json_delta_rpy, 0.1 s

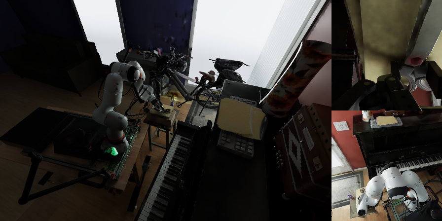R 493 -233 44, -5 -67 -74, 100 -8 0, 34. Camera -556 -518 1102, 69 17 -70, 23 -97 0

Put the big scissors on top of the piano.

{"arm": {"position": {"x": -0.2, "y": 0.2, "z": 6.3}, "grip": 0.30}}
